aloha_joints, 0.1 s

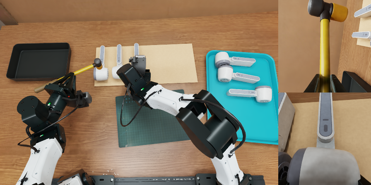R joints 44 127 79 1 29 33, 450 61 41, 77 5 -64, 0 -100 -7, 51. L joints 22 72 22 36 38 90, 356 280 194, 94 -29 -18, -22 -10 -97, 13. Camera 65 39 801, 35 2 -94, -1 -100 -2
[0.381, 1.256, 0.388, 0.628, 0.668, 1.572, 0.14, 0.769, 2.218, 1.381, 0.015, 0.506, 0.575, 0.55]

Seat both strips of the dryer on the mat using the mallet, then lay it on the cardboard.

[0.381, 1.256, 0.388, 0.628, 0.668, 1.572, 0.00, 0.769, 2.218, 1.375, 0.015, 0.504, 0.572, 0.43]
